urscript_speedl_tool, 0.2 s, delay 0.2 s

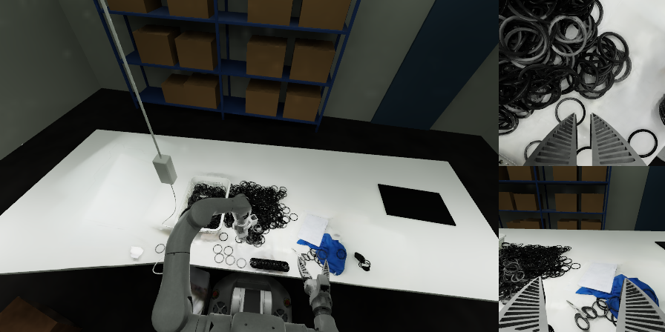R 338 1052 373, 11 37 92, 99 -1 -12, 119. L -8 1244 559, 0 100 0, 50 0 -87, 21. Camera 1280, 2 73 69, 100 -3 0

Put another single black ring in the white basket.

speedl(in_tool([0.000, 0.000, 0.000, 0.00, 0.00, 0.00]), a=5) # right
rq_move(3) # right
speedl(in_tool([0.000, 0.000, 0.012, 0.00, 0.00, 0.00]), a=5) # left
rq_move(209) # left
